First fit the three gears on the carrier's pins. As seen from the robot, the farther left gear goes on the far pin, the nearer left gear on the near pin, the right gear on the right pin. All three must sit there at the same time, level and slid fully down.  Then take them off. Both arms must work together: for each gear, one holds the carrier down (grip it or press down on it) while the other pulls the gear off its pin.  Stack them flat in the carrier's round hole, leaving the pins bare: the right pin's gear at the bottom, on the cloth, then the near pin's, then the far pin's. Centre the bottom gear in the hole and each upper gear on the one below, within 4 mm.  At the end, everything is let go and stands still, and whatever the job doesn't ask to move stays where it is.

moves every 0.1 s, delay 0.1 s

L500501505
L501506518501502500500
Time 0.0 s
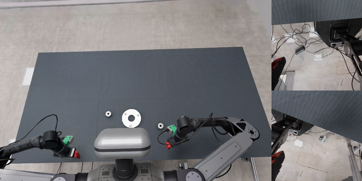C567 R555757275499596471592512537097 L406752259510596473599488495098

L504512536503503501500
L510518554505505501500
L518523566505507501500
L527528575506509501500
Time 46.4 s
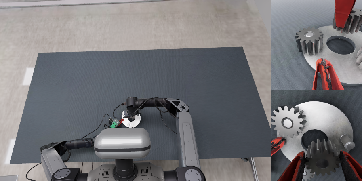C567 R491788328499600499595501531042 L474796325566531569572503430000

R495503498 L498511496497499501500
R495502499500498500490 L497511496497499501500
R496502499 L497511496496499501500
R497501499 L497511496496499501500
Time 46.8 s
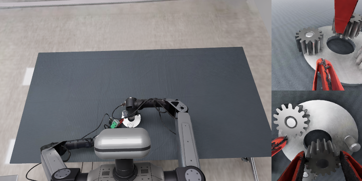C567 R490789328499600499595501532042 L474796325566531569572502430000

R497501499 L497511496496499501500
R497502499501498500490 L497511496496499500500
R497502499 L497511496496499500500
R497502498 L497511496496499501500
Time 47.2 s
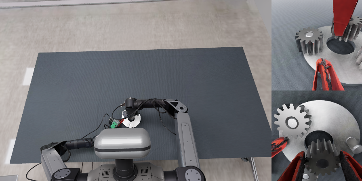C567 R489790328499600499594501533042 L474796325566531569572502430000

R498501499 L497511496497499501500
R498502500 L497511496496499501500
R498502500500498500490 L497511496496499501500
R497502499 L497511496496499500500
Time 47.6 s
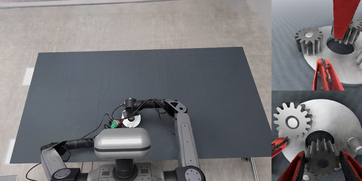C567 R489791327499600499594501534042 L474796325566531569572503430000

R497501499 L497511496496499500500
R497502499 L497511496497499501500
R498502500501498500490 L497511496497499501500
R498502500 L497511496496499501500
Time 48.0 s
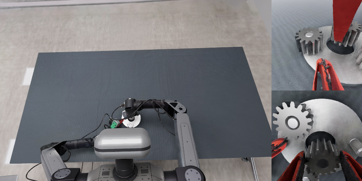C567 R489792327499600499594501535042 L474796325566531569572502430000

L497511496496499501500
L497511496496499501500
L497511496496499501500
L497511496496499500500
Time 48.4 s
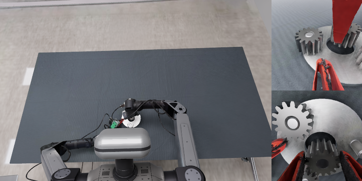C567 R489792327499600499593501536042 L475796325566531569572503430000

L497511496496499500500
L497511496496499501500
L497511496497499501500
L497511496496499501500
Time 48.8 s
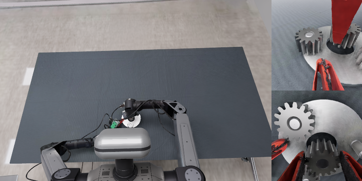C567 R488792327499600500593501536042 L475796325566531569572502430000

R500502500 L497511496496499501500
R500505500 L497511496496499501500
R500508499 L497511496496499500500
R500510499 L497511496496498500500
R500508499 L497511496496499501500
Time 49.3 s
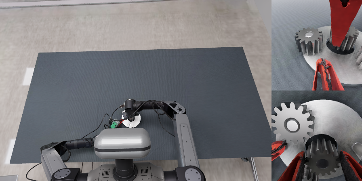C567 R488794327500600500593500537042 L475796325566531569572502430000

R500507499 L497511496497499501500
R499504500 L497511496496499501500
R499503500 L497511496496499501500
R499501500500500500514 L497511496496499501500
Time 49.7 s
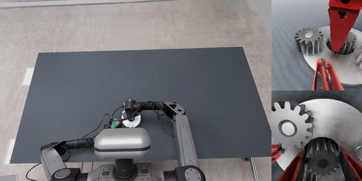C567 R488796327500600500593500536042 L475796325566531569572502430000

R500501499500500500514 L497511496496498500500
R500501499500500500510 L497511496496498500500
L497511496496499501500
L497511496497499501500
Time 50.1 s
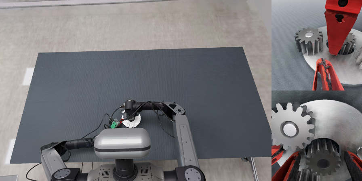C567 R488797327499600500593500537054 L475796325566531569572502430000

L497511496496499501500
L497511496496499501500
R501497500 L497511496496499500500
R500494500 L497511496496499500500
R500490500500500500507 L497511496497499501500
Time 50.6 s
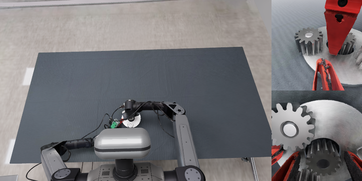C567 R488796327499600500593500537054 L475796325566531569572502430000

R500486501500501500507 L497511496497499501500
R501486500 L497511496496499501500
R501487500 L497511496496499501500
R501490499499503500500 L497511496496499501500
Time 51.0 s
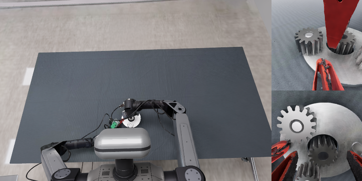C567 R487792328499600501593501536061 L475796325566530569572502430000

R501492499499507500500 L497511496496499501500
R501490496498513500500 L497511496496499500500
R501488492497516500500 L496511496496498500500
R501488489497517500500 L496511496496499501500
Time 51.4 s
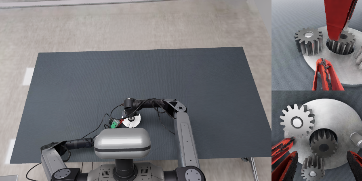C567 R487788326499600499597501523061 L475796325566531569572502430000

R501490487497517499500 L497511496497499501500
R501491486497517499500 L497511496496499501500
R500491487497517500500 L496511496496499501500
R501491487497517500500 L497511496496499501500
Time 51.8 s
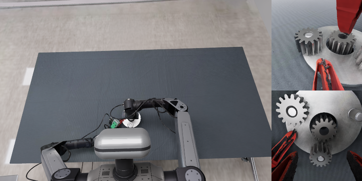C567 R487784321499600495600501497061 L475796325566531569572502430000

R501491487497517500500 L496511496496499501500
R500493489497514500500 L496511496496498500500
R500494491498511500500 L497511496496498500500
R501495494499507500500 L496511496497499501500
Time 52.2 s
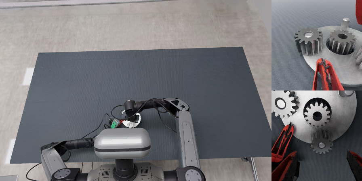C567 R487782317497600492597500474061 L475796325566531569572502430000

R501496495499504500500 L497511495497499501500
R501498498499503500500 L496511496497499501500
L496511496496499501500
L496511496496499501500
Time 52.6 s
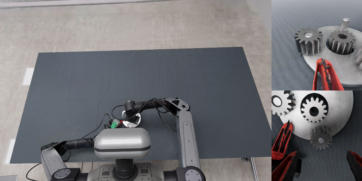C567 R487781315497600491595500469061 L475796325566530569572502430000

L496511496496499501500
L496511496496499501500
L496511496496499501500
L497511496496499501500
L496511496496499501500
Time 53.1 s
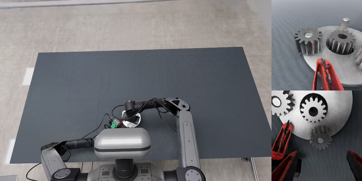C567 R487780315497600491595500468061 L475796325566530569572502430000

R499503498 L496511496496499500500
R499507497 L496511496496499500500
R498511496 L496511496496499501500
R497515495 L496511496497499501500
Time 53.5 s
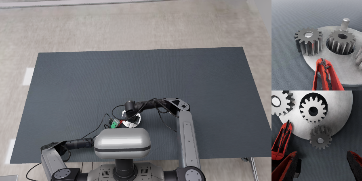C567 R487781315497600491595500468061 L475796325566530569572502430000

R497516495 L496511496496499501500
R497516495 L496511496497499501500
R498516497 L496511496496499501500
R498516498 L496511496496499501500
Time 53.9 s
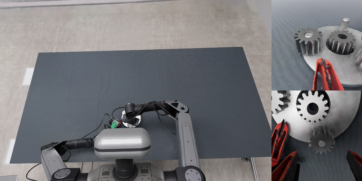C567 R487787313496599490595500468061 L475796325566530569572502430000

R498517498500500500495 L496511496496499501500
R499517498500499500495 L496511496496499501500
R499514498 L496511496496499501500
R499510499 L496511496496499501500
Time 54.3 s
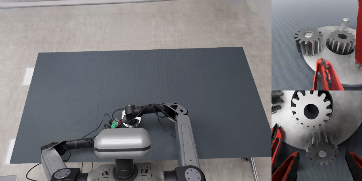C567 R487792313497599490595500468057 L475796325566530569572502430000

R498507500 L496511496496499501500
R498506500 L496511496496498501500
R498504500500500500468 L496511496496498501500
R499503500500500500468 L497511495496499500500
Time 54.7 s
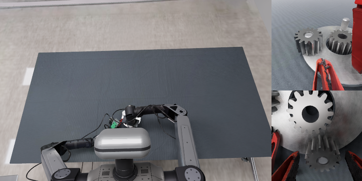C567 R487794313497599490595500468050 L475796325566530569571503430000

R499502500500500500482 L497511495496499500500
R498502500500500501484 L496511496496499501500
R498502500500500500484 L496511496496499501500
R498502500500500500484 L496511496496499501500
R499499501 L496511496496499501500
R499496502 L496511496496499501500
R499490502 L496511496496499501500
R499486501 L496511496496499501500
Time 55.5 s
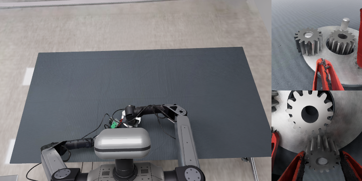C567 R487794313497599490595500468041 L475796325566530569572502430000

R499482503 L496511496496499500500
R499481503 L496511496496499500500
R500484507501492501490 L496511496496499501500
R500487512501484501490 L496511496497499501500
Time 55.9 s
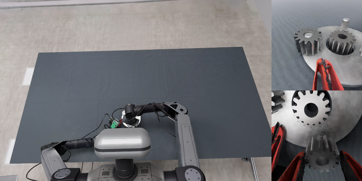C567 R487789313497599489595499469041 L475796325566530569572502430000

R501492514502486500490 L496511496496499501500
R501495512501490499490 L496511496496499501500
R500497508500490500490 L496511496496499501500
R500497508500492500490 L496511496496499501500
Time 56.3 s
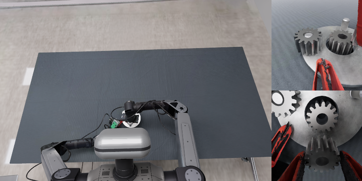C567 R487787317498599490599501488041 L475796325566530569572502430000

R500497507501493500490 L496511496496499501500
R500497507501493499490 L496511496496498501500
R500497506500493499490 L496511496496498501500
R499497506500494500490 L496511495496499500500
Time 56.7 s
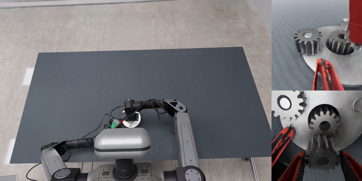C567 R487788319499599490600501498041 L475796325566530569571502430000

R500497506501495500490 L497511495496499500500
R500497506501495500490 L496511496496499501500
R500497504500496500490 L496511496497499501500
R500497504500497499490 L496511496496499501500
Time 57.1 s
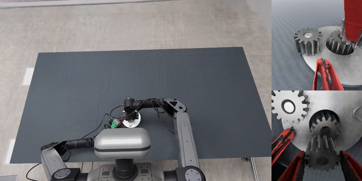C567 R487788321500599490600501505041 L475796325566530569572502430000

R500497504500496499490 L496511496497499501500
R499497504501496500490 L496511496496499501500
R499497503501496500490 L496511496496499501500
R500497504501496500490 L496511496496499501500
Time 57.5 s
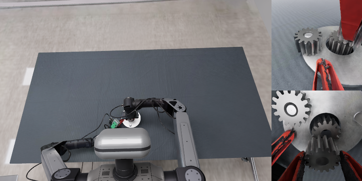C567 R487788322500599489600501509041 L475796325566530569572502430000

R500497504500497500490 L496511496496499501500
R500497505500497499490 L496511496496499501500
R500497504501496499490 L496511496496499501500
R499497503501496500490 L496511496496499501500
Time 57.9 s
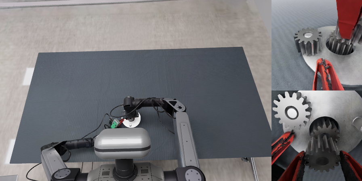C567 R487788323501599490599501514041 L475796325566530569572502430000

R499498504500496500490 L496511496496498501500
R500498504500496500490 L496511496496499501500
R500498504 L497511495496499500500
R500497502 L496511496496498500500
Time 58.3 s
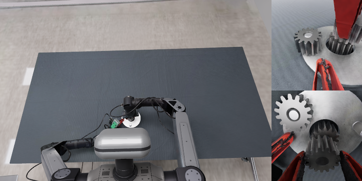C567 R488788324501599490598501518041 L475796325566530569572503430000

R500497502 L496511496496499501500
R499497501 L496511496497499501500
R499497501 L496511496496499501500
R499497501 L496511496496499501500
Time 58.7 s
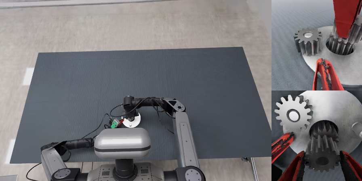C567 R487788324501599490598501519041 L475796325566530569572502430000

L496511496496499501500
L496511496496499501500
L496511496496499501500
L496511496496499501500
R502503502 L496511496496499501500
R504505505 L496511496496499501500
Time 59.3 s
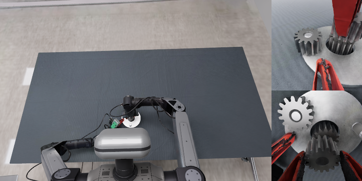C567 R487788325501599490598501519041 L475796325566530569572502430000

R504506505 L496511496496499500500
R504507504 L496511496496498500500
R503507502 L496511496497499501500
R502506500 L496511496497499501500
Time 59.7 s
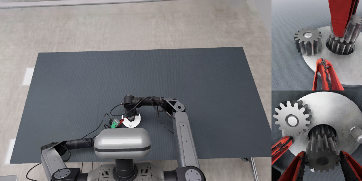C567 R488789326501599489598501520041 L475796325566530569572502430000

R502504500500500500514 L496511496497499501500
R502503500500500500514 L496511496497499501500
R502502501501500500510 L496511496496499501500
R502502501 L496511496496499501500
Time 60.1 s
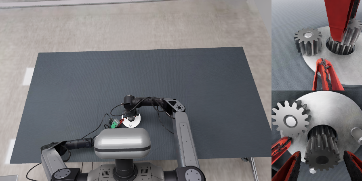C567 R488790326502599489598501520053 L475796325566530569572502430000

R502502500 L496511496496499501500
R501502500 L496511496496499501500
L496511496496499501500
R500498500 L496511496496499501500
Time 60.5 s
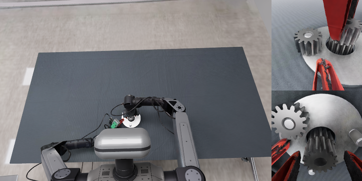C567 R488790326502599490598500520054 L475796325566530569572502430000

R500494500 L496511496496499501500
R500490499499500500508 L496511496496498501500
R500486500500500500508 L496511496496498501500
R498484502502498500500 L496511495496499500500
R496483503503496500500 L497511495496499500500
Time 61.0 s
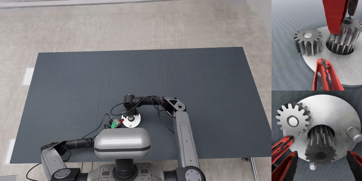C567 R488786327501600491598501520061 L475796325566530569572503430000

R487481510506493501500 L496511496496499501500
R478479516509490502500 L496511496496499501500
R475481514508490502500 L496511496496499501500
R479485511506492502500 L496511496496499501500
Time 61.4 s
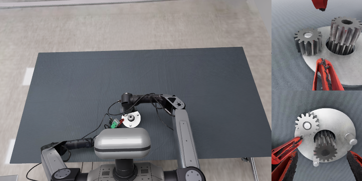C567 R483779331500600499595500530061 L475796325566530569572502430000

R486490509504495501500 L496511496496499501500
R490493507503497501500 L496511496496499501500
R494496503 L496511496496499501500
R497498501 L496511496496499501500
